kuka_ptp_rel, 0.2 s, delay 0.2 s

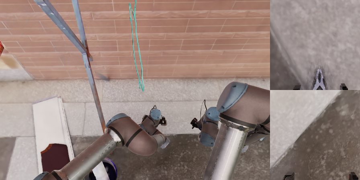R joints 71 -33 122 -179 -90 209, 479 -333 362, -1 0 -100, -74 -68 1, 75. L joints 47 15 48 -153 -90 75, 598 -63 63, 0 0 -100, 89 -46 0, 56. Camera 82 73 1631, 49 0 -87, 1 -100 0

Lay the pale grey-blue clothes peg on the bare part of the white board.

L: PTP_REL {A1 0.01, A2 0.25, A3 -0.43, A4 0.20, A5 -0.02, A6 0.13}
L: GRIP(38.5)
